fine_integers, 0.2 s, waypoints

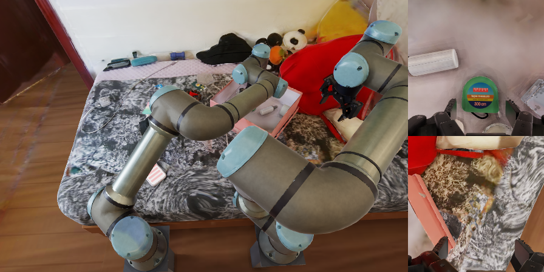R 368 -446 316, 0 1 -100, -93 -37 0, 88. L 683 -244 46, 0 1 -100, -19 98 1, 68. Camera -166 14 980, 57 0 -82, -4 -100 -3
36811,-44612,31565,-25943,17590,64,8760,68344,-24385,4569,-3058,31260,154,6821

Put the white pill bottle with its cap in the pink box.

36833,-44592,31564,-25958,17576,72,8756,68616,-23622,10116,-3992,31164,61,5569
